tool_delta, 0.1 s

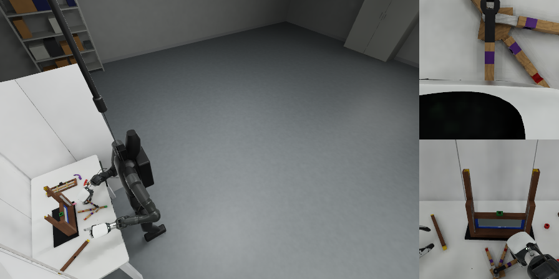R -1052 1657 857, 12 99 -6, -46 0 -89, 11, tips -57 137 171, -52 170 165, -41 122 106, -58 127 97, -85 124 93. L -879 1522 579, -88 44 17, -45 -68 -58, 44, tips -5 120 188, -5 184 181, 5 124 115, 24 130 113, 45 130 116. Camera 1692, 0 72 70, 100 0 0

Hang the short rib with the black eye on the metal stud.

R497500506500501499489t500500500 L500500500500500500507t500501500i500499500
